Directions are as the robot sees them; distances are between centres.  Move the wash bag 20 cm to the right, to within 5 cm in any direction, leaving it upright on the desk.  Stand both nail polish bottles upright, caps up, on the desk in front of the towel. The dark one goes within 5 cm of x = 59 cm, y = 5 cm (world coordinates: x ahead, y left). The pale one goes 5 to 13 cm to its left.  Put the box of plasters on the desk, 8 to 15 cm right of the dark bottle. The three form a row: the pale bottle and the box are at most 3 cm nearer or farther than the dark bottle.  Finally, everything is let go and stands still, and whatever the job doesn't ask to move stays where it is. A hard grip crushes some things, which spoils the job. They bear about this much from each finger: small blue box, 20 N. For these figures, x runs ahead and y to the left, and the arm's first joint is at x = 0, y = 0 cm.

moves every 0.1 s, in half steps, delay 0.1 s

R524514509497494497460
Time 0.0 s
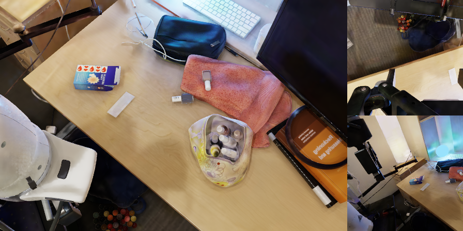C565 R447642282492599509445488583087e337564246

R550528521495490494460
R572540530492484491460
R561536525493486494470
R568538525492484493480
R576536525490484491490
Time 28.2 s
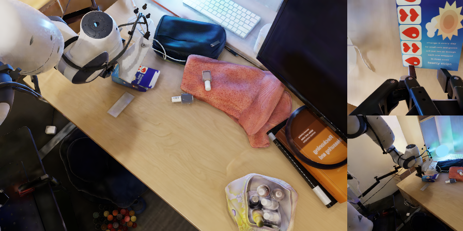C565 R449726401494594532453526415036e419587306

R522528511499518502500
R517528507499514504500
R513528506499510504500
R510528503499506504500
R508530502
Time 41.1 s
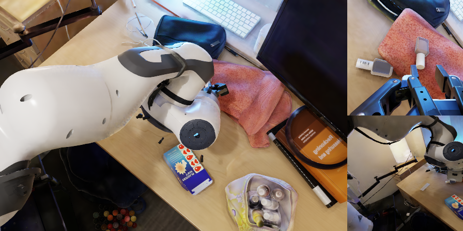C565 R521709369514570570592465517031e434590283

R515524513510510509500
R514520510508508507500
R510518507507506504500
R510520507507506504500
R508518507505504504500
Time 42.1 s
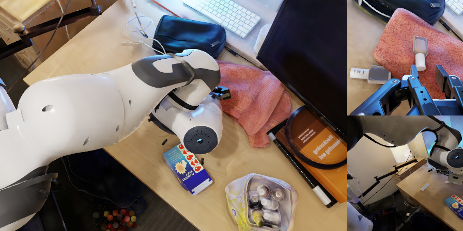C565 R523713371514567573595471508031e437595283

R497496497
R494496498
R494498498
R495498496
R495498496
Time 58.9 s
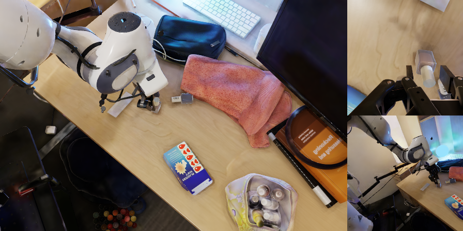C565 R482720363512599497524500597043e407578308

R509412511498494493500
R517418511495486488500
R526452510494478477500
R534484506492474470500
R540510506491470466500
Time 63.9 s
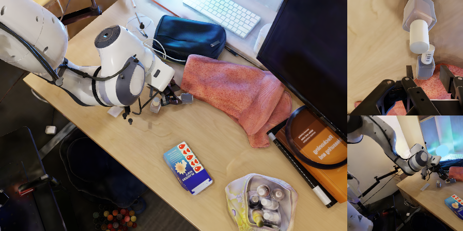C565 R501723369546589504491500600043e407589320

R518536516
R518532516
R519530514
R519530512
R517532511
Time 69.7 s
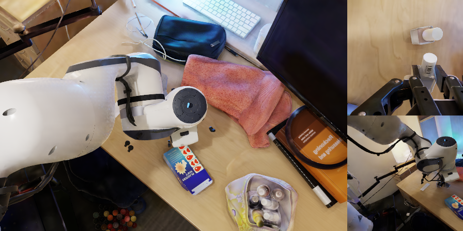C565 R493720353486590541557474578028e431584276

R520488489534534539490
R522488490534534539490
R522488488534534539490
R525488487534536539490
R527486487534536539490
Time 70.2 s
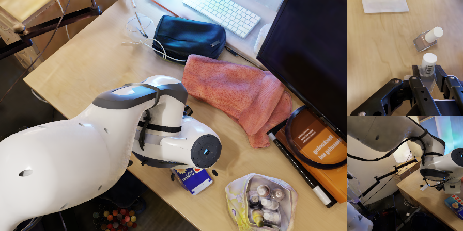C565 R490720349474577558576480561028e434588265

R527486487534536539490
R527488485534536539490
R529492486534536539490
R532502491530532534490
R536508498525526528490
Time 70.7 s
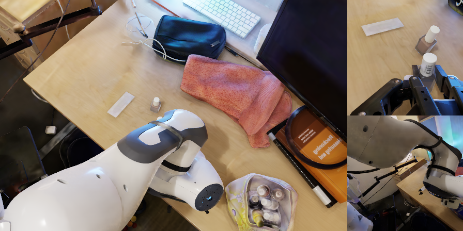C565 R488720344470559574590492543028e437594255

R539512503519522520490
R539510508516518517490
R539504508513516512490
R540502506512514510490
R539504501508512507490
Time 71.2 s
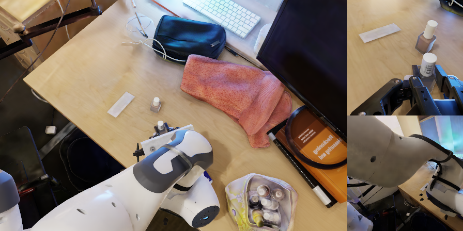C565 R487724344470550581594499535028e440600250

R540506499508510507490
R540504498507510504490
R539504497507510504490
R537504494505510504490
R537502494505510504490
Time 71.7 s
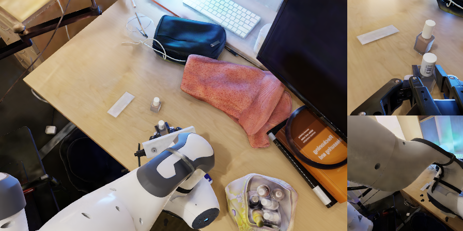C565 R488724345470548582594500534028e441603250

R537502494503508503490
R537502494503508503490
R533502495503508503490
R524502497503506503490
R513502500
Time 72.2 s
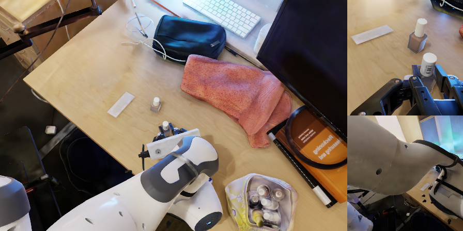C565 R491724344472547584595500532028e442604249

R506502500
R502504501
hold
hold
hold
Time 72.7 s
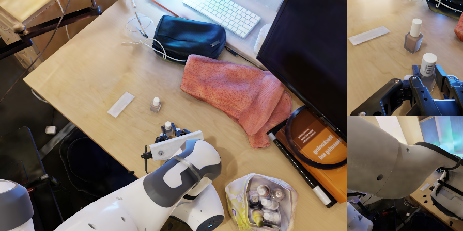C565 R493724344473545585595500530028e442605248

R498506499
R498508499
R498508499498500499520
R498508499498500499520
R498508499498500499520
R498504499498498499513
hold
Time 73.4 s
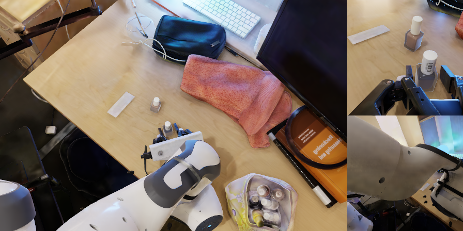C565 R492726344473545585596501530046e442606248

R502494499
R502494499
R498494499
R496494501
R496494501
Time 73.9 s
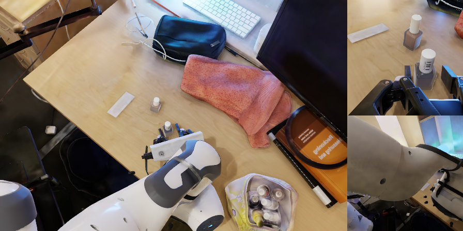C565 R493726344473546585595500530048e442607248

R496494499
R497494497
R501460484
R505426470
R506396460
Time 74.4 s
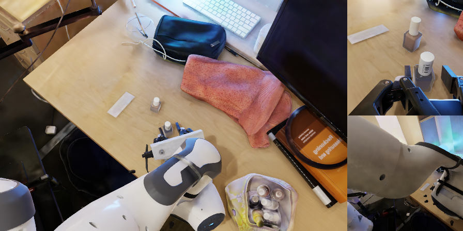C565 R494724344473546584595500531048e442605248

R505378449
R496406459
R487442473
R481474488
R479494500
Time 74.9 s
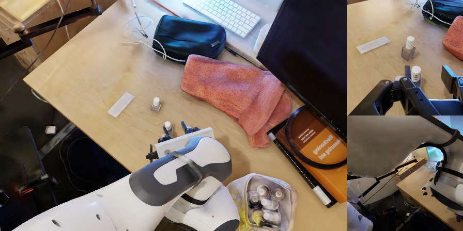C565 R497708338472548583595500532048e436594248

R487500502506504502500
hold
R506496500
R510498501
R510500503
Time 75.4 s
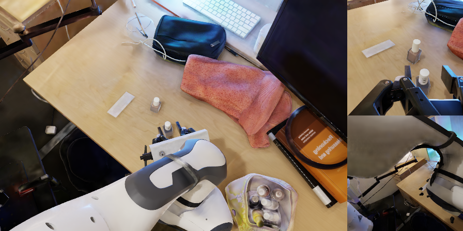C565 R493708338472546584595502530048e435592247

R507502504
R505504504
R506504502
R504504501
R504504501
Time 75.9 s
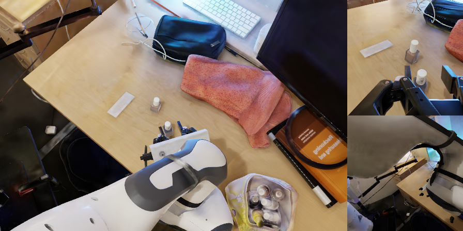C565 R494707338473546585595500530048e434592247

R502504501
R501502502
hold
hold
hold
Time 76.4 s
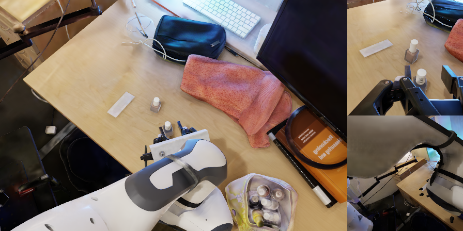C565 R494707338473546585595500530048e435592247

hold
hold
hold
hold
hold
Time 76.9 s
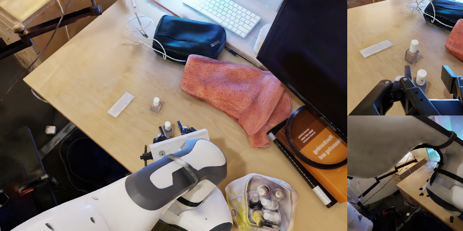C565 R494707338473546585595500530048e435592247

hold
hold
hold
hold
hold
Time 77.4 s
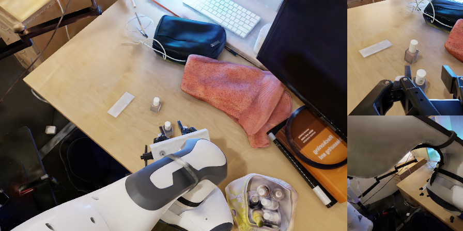C565 R494707338473546585595500530048e435592247

done
